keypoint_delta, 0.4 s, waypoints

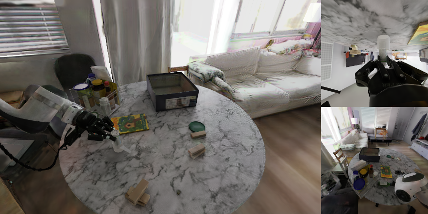R -191 490 482, 88 41 -25, 27 1 96, 28. Camera 573, 0 57 82, 100 -1 0

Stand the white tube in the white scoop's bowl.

R502513501506504529491504476
